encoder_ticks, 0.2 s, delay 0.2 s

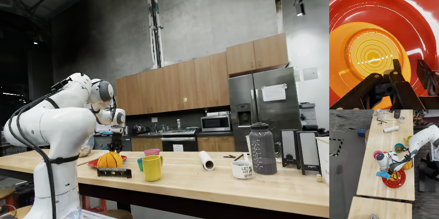R joints 28 48 0 -72 10 111 128, 604 363 40, -23 7 -97, 94 -24 -24, 28. Camera -299 -553 291, 89 46 4, 46 -88 -11
2364,2597,2049,1223,2161,3310,3500,28

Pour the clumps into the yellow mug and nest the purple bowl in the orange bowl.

2362,2586,2050,1211,2164,3311,3499,28
